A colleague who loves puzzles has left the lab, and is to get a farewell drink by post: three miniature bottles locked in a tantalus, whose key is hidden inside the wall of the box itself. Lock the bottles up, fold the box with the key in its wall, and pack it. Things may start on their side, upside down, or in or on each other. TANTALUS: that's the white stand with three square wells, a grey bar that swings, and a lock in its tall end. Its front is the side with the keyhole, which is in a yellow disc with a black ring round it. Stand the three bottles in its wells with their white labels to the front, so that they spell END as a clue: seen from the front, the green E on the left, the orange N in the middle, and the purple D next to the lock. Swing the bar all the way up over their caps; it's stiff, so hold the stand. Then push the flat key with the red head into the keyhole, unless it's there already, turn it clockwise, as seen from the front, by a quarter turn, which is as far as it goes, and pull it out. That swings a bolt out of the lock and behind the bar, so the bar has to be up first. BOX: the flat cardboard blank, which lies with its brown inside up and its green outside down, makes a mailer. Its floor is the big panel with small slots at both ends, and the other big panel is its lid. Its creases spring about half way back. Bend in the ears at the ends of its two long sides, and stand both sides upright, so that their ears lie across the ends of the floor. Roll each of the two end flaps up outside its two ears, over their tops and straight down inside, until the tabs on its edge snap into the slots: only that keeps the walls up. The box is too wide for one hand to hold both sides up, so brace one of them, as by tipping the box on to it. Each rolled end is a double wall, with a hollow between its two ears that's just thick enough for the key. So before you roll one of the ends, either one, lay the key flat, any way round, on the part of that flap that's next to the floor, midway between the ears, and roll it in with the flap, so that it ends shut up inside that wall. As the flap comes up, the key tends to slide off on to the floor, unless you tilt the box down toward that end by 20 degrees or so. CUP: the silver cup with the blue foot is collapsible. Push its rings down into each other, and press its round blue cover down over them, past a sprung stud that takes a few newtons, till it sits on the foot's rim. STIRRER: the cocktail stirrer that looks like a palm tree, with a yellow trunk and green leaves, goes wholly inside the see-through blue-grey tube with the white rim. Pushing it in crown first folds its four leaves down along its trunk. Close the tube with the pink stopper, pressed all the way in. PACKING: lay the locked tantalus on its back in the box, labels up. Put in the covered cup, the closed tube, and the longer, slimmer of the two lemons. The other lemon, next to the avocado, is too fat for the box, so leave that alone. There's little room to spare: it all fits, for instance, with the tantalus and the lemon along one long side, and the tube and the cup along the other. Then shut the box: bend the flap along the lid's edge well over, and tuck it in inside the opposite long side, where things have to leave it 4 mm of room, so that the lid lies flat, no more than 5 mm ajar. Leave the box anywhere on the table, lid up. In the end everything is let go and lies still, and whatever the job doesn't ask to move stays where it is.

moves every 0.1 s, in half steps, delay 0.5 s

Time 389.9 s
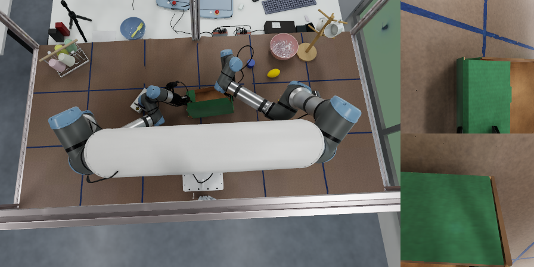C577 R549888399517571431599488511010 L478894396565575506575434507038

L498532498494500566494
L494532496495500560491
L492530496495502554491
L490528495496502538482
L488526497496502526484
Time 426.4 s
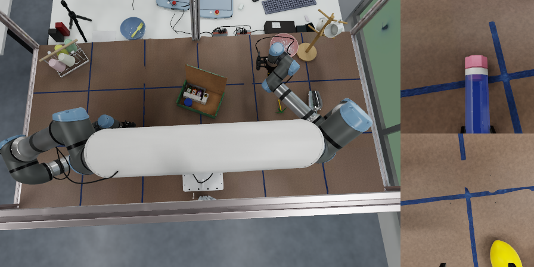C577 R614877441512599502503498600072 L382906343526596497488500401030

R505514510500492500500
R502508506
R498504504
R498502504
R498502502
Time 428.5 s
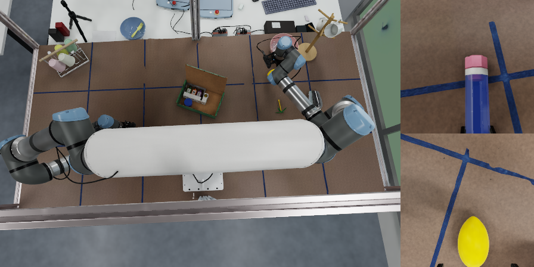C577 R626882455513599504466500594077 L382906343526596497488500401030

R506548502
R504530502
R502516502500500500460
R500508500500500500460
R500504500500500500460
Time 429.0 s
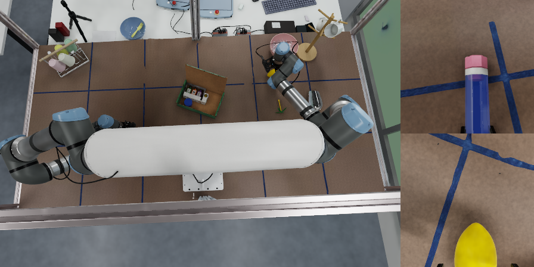C577 R628897455513599504465500594077 L382906343526596497488500401030

hold
R500502500500500500460
R500500500500500500460
R500500500500500500460
R500500500500500500460
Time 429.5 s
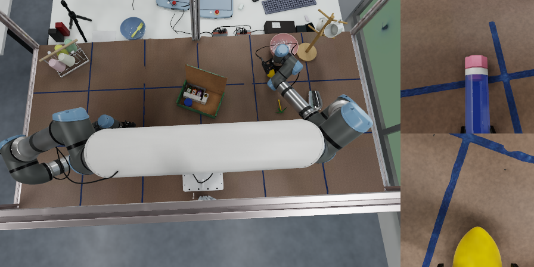C577 R628902455513599504465501594069 L382906343526596497488500401030

hold
hold
hold
hold
hold
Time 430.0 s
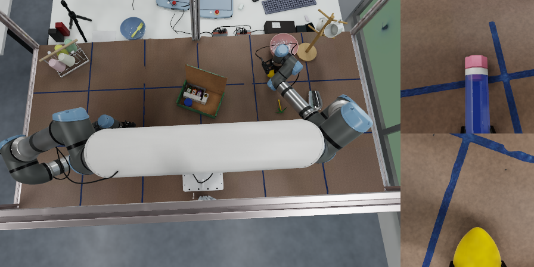C577 R628902455513599504465501594052 L382906343526596497488500401030

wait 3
R500472500
R500442500
R496416498
R498398494
R485406481500496500490
R474416468500490500490
R447436443500480500490
R424454421500472500490
R396470396500462500490
R373480374500456500490
R358486360500452500490
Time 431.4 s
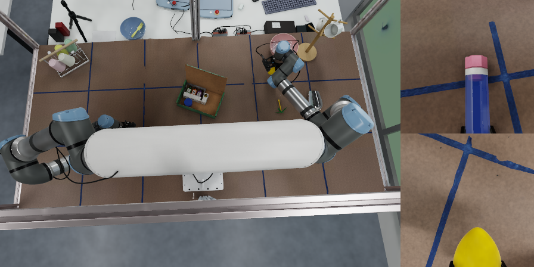C577 R627891455513599504464500593052 L382906343526596497488500401030

R349488349500448500490
R345488345500448500490
R343488343500446500490
R341488342500446500490
R341488342500446500490
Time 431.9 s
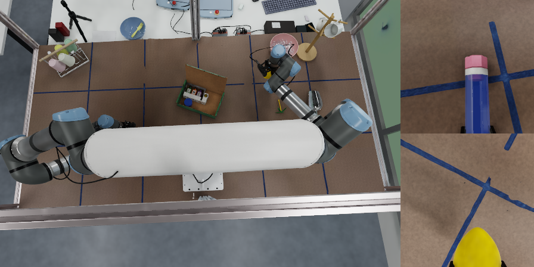C577 R614884443512599507450500587052 L382906343526596497488500401030

R341490342500446500490
R341490342500446500490
R346490355500448500490
R349492369500450500490
R351492401500456500490
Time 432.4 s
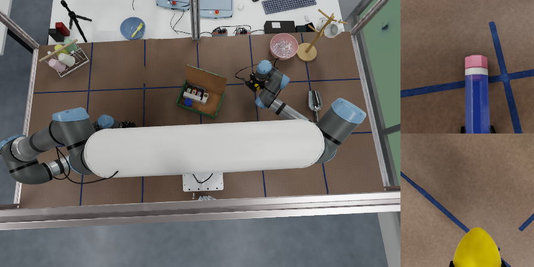C577 R590882420510599510428500570052 L382906343526596497488500401030

R354496429500462500490
R354498469500474500490
R352502499500482500490
R341508539500490500490
R332512568
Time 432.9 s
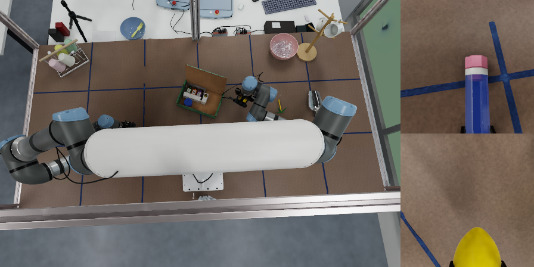C577 R566881398507599512412500548052 L382906343526596497488500401030

R337512585
R345512589
R375508577
R404504563
R437502542
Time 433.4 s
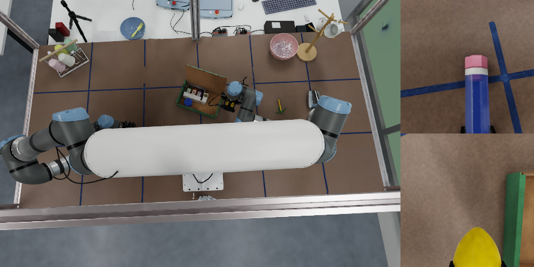C577 R544881394505599513407500536052 L382906343526596497488500401030

R462500526
R481498515
R491498510
R498498506
R500498504
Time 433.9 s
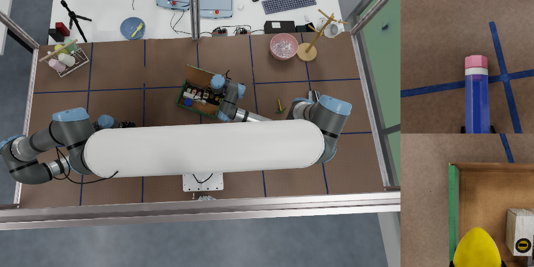C577 R523883405505599513406500535052 L382906343526596497488500401030

hold
hold
hold
hold
hold
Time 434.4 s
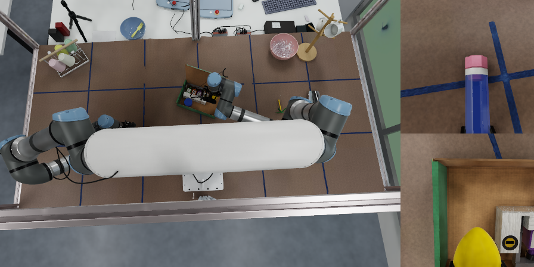C577 R519883408505599513406500535052 L382906343526596497488500401030

R502518496
R504536496
R504562496
R504584494
R502590496
R502592496
R502576496
R502562496
R502542496
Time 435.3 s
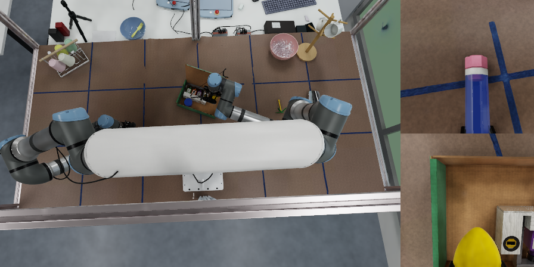C577 R519886408504599513406500535052 L382906343526596497488500401030

R502526496
R500516498500500498514
R500510498500500498507
R500508498500500498507
R500506498500500500507
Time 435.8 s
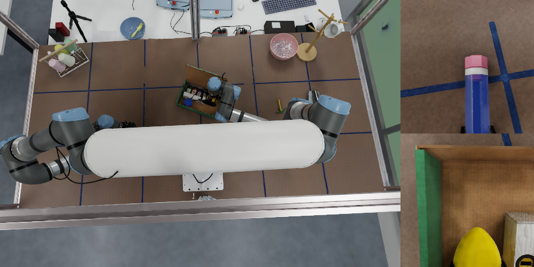C577 R519898408504599513406500535052 L382906343526596497488500401030

R498504498
hold
hold
hold
hold
